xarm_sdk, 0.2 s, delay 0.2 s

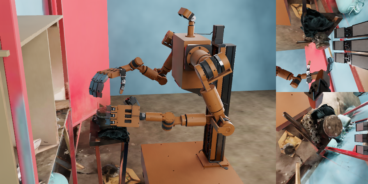R 491 -132 224, -21 9 -97, -98 6 21, 114, tips -128 -32 146, -226 -162 109, -202 -193 107, -175 -220 93. L 448 196 254, -19 -95 -24, 72 3 -69, 46, tips -135 60 128, -141 113 128, -116 139 127, -91 164 115. Camera 509 1779 923, -9 -93 -34, -100 10 0
right.set_servo_cartesian([490.9, -132.3, 224.3, 167.6, 4.6, -94.4])
right.set_gripper_position(850)
right.move_thumb(-127.5, -32.0, 146.5)
right.move_index(-226.1, -161.6, 109.1)
right.move_middle(-202.3, -193.4, 106.8)
right.move_ring(-175.4, -219.9, 93.2)
left.set_servo_cartesian([447.7, 195.7, 253.7, -109.3, 42.6, 155.1])
left.set_gripper_position(325)
left.move_thumb(-135.2, 60.2, 127.8)
left.move_index(-141.3, 113.4, 127.6)
left.move_middle(-115.8, 139.0, 126.8)
left.move_ring(-91.5, 163.7, 115.4)

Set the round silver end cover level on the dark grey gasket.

right.set_servo_cartesian([490.3, -136.5, 224.3, 167.7, 4.5, -94.3])
right.move_thumb(-127.3, -32.4, 146.4)
right.move_index(-225.4, -161.2, 109.6)
right.move_middle(-201.6, -193.0, 107.5)
right.move_ring(-174.7, -219.4, 93.7)
left.set_servo_cartesian([447.6, 195.4, 253.8, -109.3, 42.7, 155.0])
left.set_gripper_position(321)
left.move_thumb(-135.6, 60.2, 127.7)
left.move_index(-141.1, 113.2, 127.5)
left.move_middle(-115.2, 138.3, 126.3)
left.move_ring(-90.9, 162.9, 115.0)
